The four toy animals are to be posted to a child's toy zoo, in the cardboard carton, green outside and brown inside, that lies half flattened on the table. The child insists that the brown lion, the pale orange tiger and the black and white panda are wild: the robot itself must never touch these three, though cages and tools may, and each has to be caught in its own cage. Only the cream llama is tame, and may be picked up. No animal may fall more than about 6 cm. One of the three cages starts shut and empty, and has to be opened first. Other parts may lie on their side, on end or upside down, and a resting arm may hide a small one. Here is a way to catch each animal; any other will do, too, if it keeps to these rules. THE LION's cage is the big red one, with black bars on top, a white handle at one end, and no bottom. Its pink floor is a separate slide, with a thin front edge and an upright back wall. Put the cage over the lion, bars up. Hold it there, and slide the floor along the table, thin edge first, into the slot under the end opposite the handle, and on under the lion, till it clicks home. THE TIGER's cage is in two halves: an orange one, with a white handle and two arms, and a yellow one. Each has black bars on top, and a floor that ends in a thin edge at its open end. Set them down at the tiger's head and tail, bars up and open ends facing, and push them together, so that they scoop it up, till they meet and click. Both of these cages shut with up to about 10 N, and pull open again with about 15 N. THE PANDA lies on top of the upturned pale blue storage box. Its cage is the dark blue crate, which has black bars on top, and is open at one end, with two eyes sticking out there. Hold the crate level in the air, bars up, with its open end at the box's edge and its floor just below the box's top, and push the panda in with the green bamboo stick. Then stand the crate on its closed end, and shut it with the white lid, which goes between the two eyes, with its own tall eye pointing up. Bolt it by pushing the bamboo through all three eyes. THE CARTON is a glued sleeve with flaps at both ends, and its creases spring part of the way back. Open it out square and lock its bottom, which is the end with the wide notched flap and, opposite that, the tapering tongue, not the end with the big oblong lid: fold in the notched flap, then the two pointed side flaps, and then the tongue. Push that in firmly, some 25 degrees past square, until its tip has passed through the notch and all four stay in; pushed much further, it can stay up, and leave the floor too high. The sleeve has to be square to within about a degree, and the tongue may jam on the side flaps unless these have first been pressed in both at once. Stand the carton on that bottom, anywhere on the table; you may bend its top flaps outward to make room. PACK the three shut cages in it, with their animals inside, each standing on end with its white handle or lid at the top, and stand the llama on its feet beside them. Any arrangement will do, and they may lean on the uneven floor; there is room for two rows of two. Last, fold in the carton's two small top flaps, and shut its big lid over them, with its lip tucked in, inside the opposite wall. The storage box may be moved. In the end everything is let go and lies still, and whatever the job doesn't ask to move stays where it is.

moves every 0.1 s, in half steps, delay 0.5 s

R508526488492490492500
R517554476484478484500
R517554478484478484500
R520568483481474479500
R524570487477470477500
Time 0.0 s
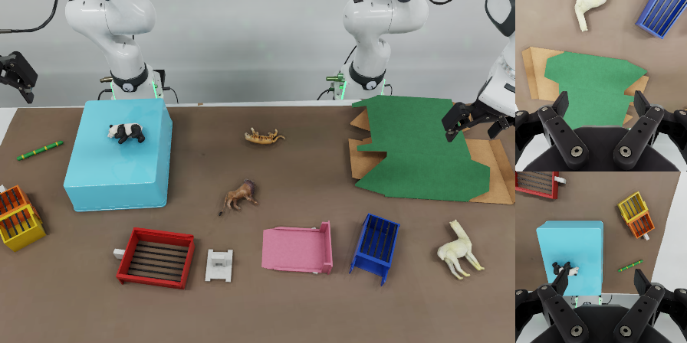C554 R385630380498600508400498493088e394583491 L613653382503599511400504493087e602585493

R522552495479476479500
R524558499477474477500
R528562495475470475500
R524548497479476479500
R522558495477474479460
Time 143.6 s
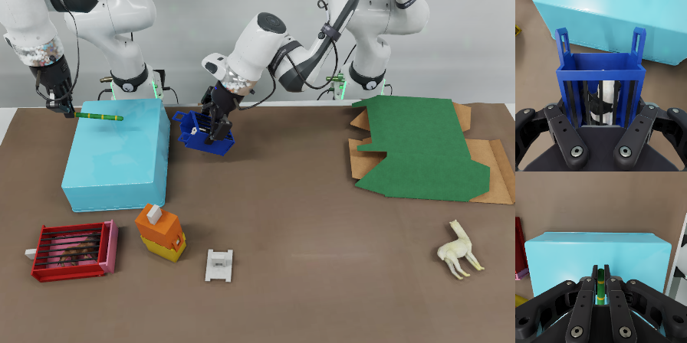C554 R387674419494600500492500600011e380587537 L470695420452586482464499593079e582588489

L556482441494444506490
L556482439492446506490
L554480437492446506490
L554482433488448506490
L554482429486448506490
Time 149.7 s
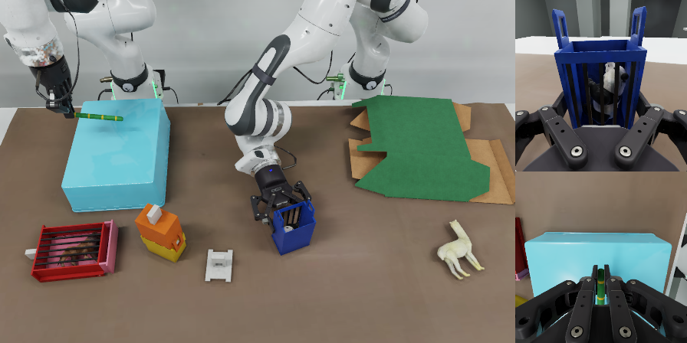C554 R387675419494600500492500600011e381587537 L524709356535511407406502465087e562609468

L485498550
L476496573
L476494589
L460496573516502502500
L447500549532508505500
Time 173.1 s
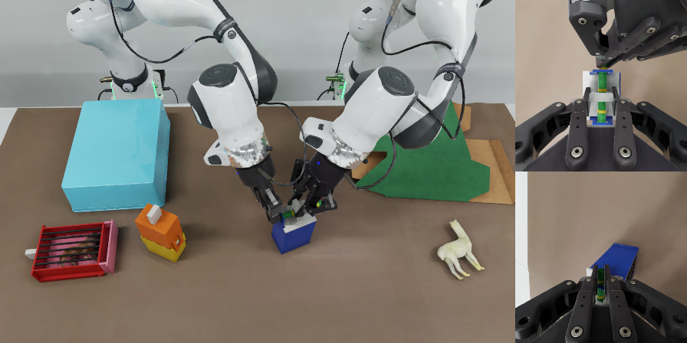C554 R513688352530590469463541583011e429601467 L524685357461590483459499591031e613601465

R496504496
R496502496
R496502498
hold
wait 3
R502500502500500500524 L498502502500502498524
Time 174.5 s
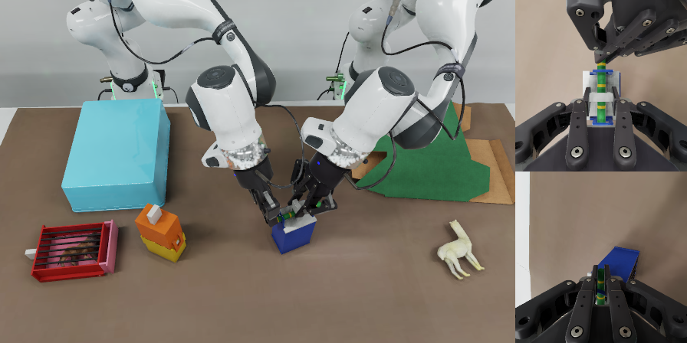C554 R511689351529590468463541583027e429601467 L524685358461591484460499591043e613601465

R506494506 L502490496
R506494506 L504490496
R504496506 L504492498
R500496504 L502492500
R498498504 L500494500
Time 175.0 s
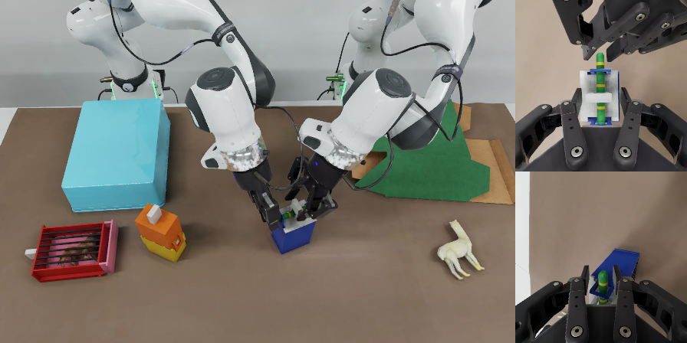C554 R511689351529590468463541583035e429601466 L524686358461590483460500592055e613601465

R488470512 L510474506
R477444521 L520452511
R469420531 L532432515
R459408543 L539422521
R459434539 L541420523
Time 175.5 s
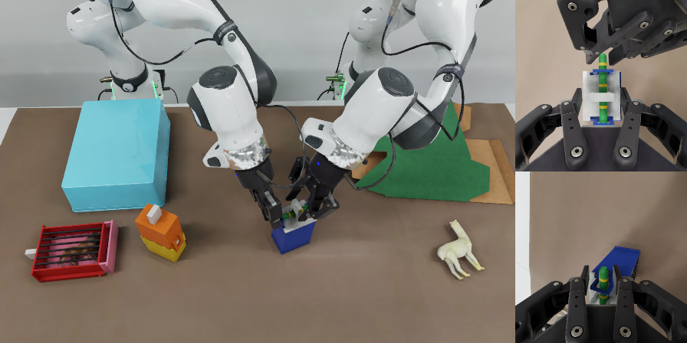C554 R512689351530590468463541583035e429601467 L524685357460590483460500592055e614600466

R465468535 L539422523
R471498527 L535428523
R479516519 L531438521
R482518516 L526448517
R484514514 L518466512
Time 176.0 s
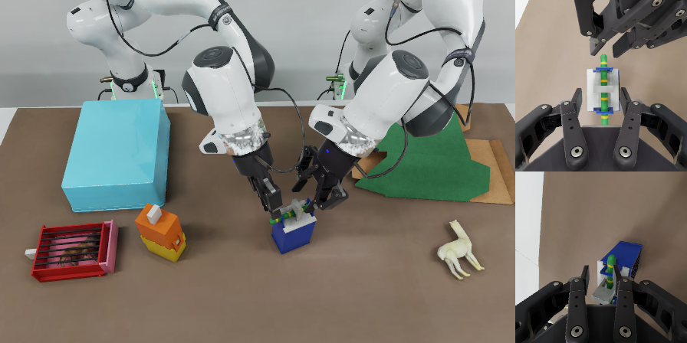C554 R511675353531589467464543582035e426597470 L528674358459590482460501592055e615597470

R488506510 L514472510
R490500508 L512474510
R494494506 L512472510
R498494506 L514472508
R500496504 L514474508
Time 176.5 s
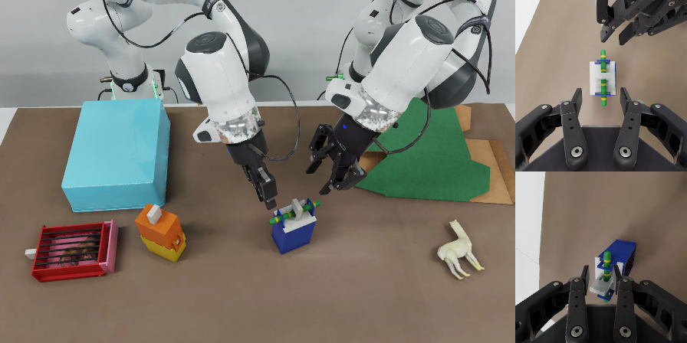C554 R508675355530590468463542583035e424595473 L534662361461590482460501592055e615593478

L512474508
L512474508
L510478506
L510482506
L506488504
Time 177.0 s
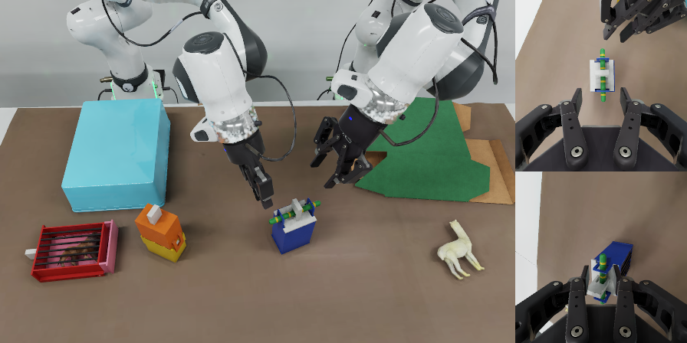C554 R507675356530590468463541583035e423594473 L535658362460590482460501592055e615592480

L506490504
L504492504
L504492504
L506492502
L504494500
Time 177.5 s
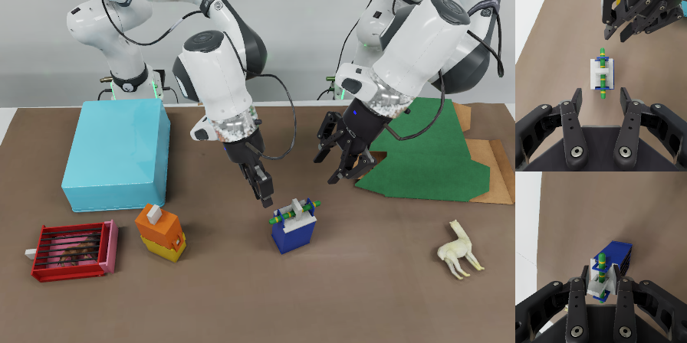C554 R507675357530590468463541583035e423594474 L536656362460590482460501592055e615591481

L504496500
hold
hold
hold
hold
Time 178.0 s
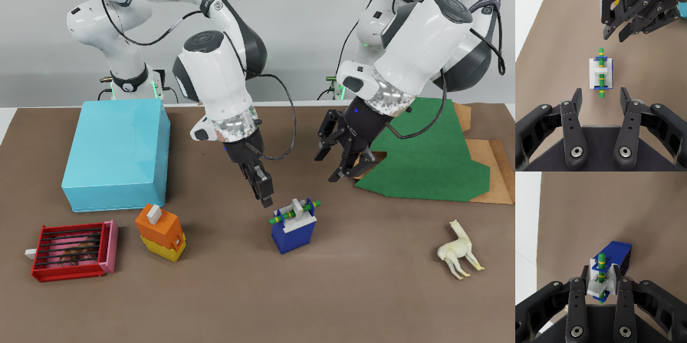C554 R507675357530590468463541583035e423594474 L537655363460590483460500592055e614591482

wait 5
L510508500504498500500e504502496
L546520499512492500500e514504496
L600536499524482503500e530508495
L662550504538472507500e550514497
L714560517550462513500e572518500
L749566540559456522500e592526504
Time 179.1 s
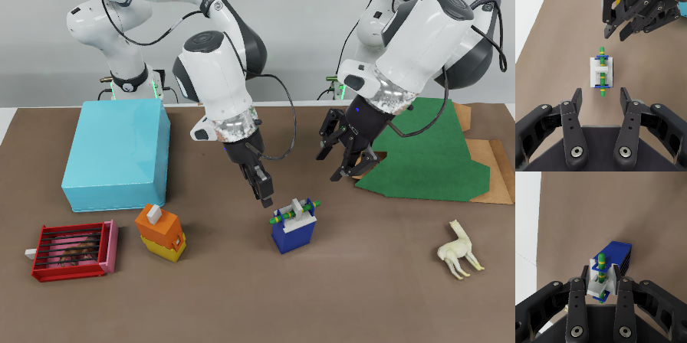C554 R507675357529590469463541583035e423594474 L537655363461590483460500592055e614590482

L762566571565454530500e610534511
L761560601571452542500e626542517
L749548628571452554500e635550527
L732530648568452564500e639556540
L712512663562452570500e639560554
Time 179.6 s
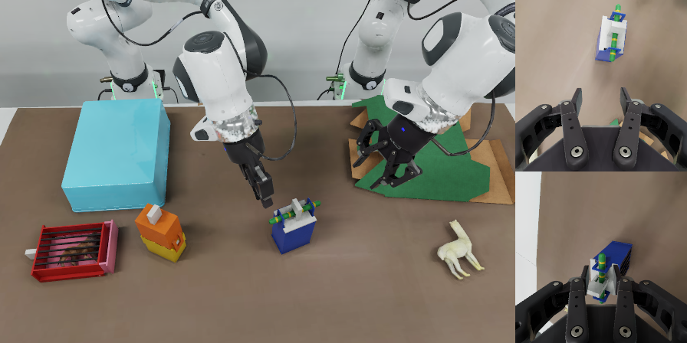C554 R507675356530590468463541583035e423594474 L569665366462592498444479580055e621591484

L688494671556456575500e630562567
L664478672548460577500e620562575
L642466668538464575500e606562581
L622460655530468571500e592560582
L602458639522474565500e578558578
